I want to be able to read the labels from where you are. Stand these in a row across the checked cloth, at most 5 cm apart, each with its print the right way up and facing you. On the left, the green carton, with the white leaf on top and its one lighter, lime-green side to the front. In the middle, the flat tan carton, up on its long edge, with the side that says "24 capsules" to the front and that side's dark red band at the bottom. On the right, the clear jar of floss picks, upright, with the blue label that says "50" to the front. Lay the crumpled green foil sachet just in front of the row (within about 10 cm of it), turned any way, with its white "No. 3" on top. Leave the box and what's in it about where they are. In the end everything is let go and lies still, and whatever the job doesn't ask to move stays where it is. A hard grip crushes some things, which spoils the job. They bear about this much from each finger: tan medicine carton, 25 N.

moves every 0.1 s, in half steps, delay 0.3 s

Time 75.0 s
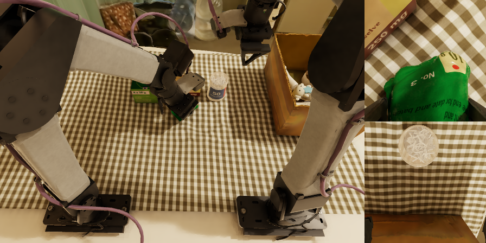C557 R539591366494599510496489599089 L498633349528592527570500428063

L506506515505500497500
L508518522509500495500
L507528517507500497500
L502530511
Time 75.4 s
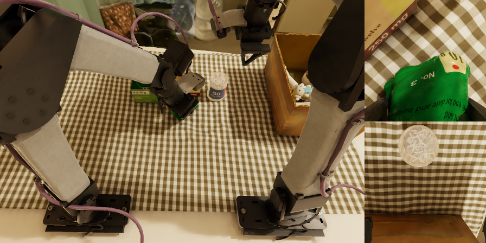C557 R539591366494599510496489599089 L498633350528592527570500428063

L501522508
L501514508
L501510508502500498500
L499512504
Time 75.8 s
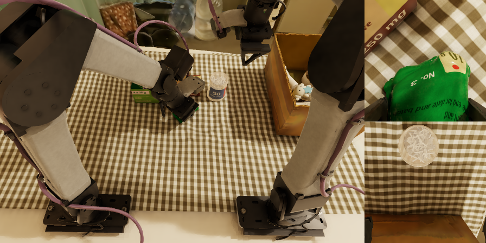C557 R539591366494599510496489599089 L499638350529592528570500428063

L498512502
L496512501
L494512499498500502527
L494512499498500502527
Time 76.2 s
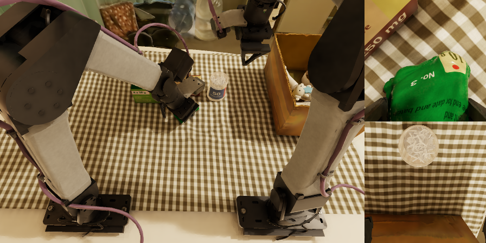C557 R539591366494599510496489599089 L499638351530591529570500428063

L494512497497500504517
L492512497
L492512497
L492512497
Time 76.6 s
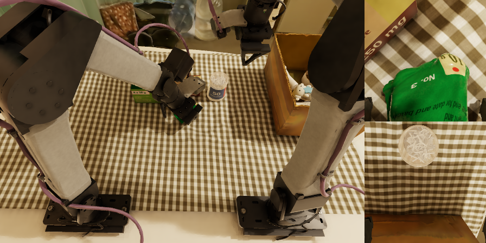C557 R539591366494599510496489599089 L500638352530590530570500428089

L487488492495500505500
L482464485493500505500
L474434475491500507500
L471402471491500507500
L469360480495498503500
L462338487498494502500
L438342497498486502500
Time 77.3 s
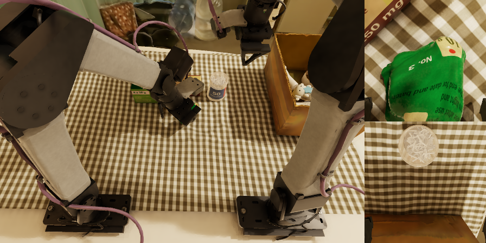C557 R539591366494599510496489599089 L497635348527593526570500428089

L413354507498478500500
L389384517498470500500
L378404526498466500500
L377428532500464498500
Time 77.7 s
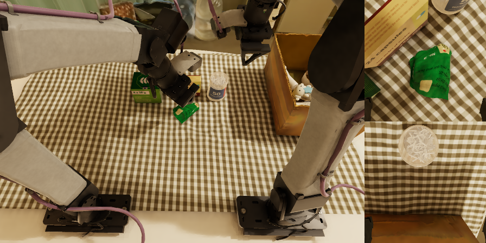C557 R539591366494599510496489599089 L493611350528591530573500432089

L384440535502466498500
L408454529505474497500
L429458522507480497500
L463464512507490497500
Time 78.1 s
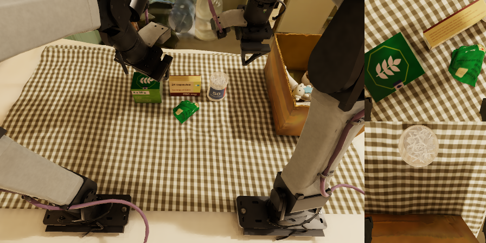C557 R539591366494599510496489599089 L474599357521591536586500449089

L485468506507498497500
L496470501507502497500
L498470502507502497500
L498472502507502497500
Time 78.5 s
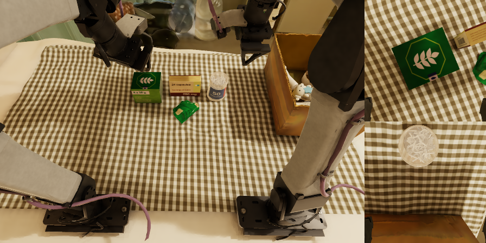C557 R539591366494599510496489599089 L463596360516591538592500460089

L498470502507502497500
L498470502507502497500
L498470502507502497500
L498470502507502497500
L497470504507502497500
L498474502507502497500
L498482500
L500490498
L500492500
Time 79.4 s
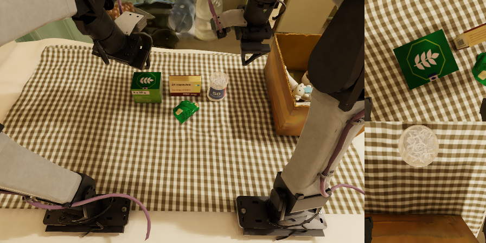C557 R539591366494599510496489599089 L463594360517591539592500460089

L498492500
L498492500
L498492500
L500492500
L500492500
L500492500
L500492500
L500492500
L500492500
L498492500
L498494502
hold
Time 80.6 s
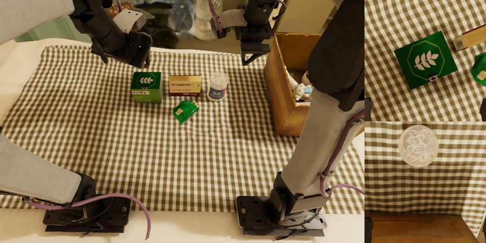C557 R539591366494599510496489599089 L463593360517590539591500459089

hold
hold
hold
hold
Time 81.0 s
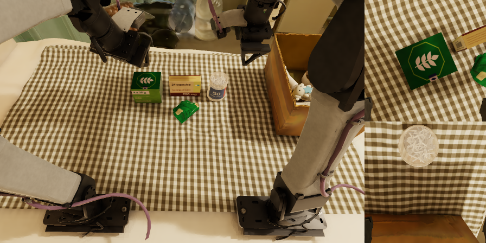C557 R539591366494599510496489599089 L463592360518590540591500459089

hold
hold
hold
hold
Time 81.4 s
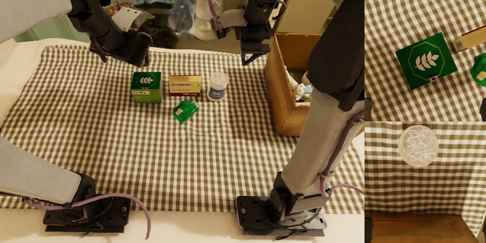C557 R539591366494599510496489599089 L462592360518590540591500459089

hold
hold
hold
hold
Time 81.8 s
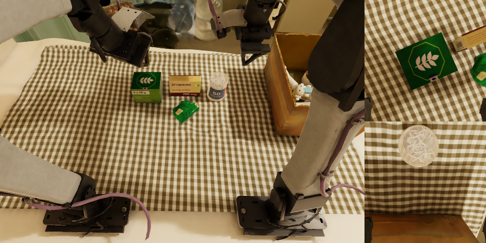C557 R539591366494599510496489599089 L462592360518590540591500459089

hold
hold
hold
hold
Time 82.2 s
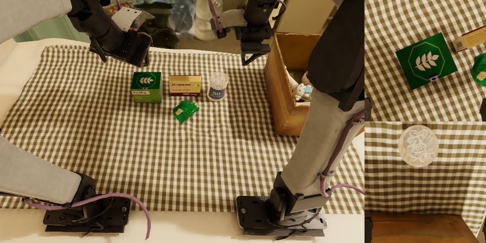C557 R539591366494599510496489599089 L462592360518590540591500459089

done
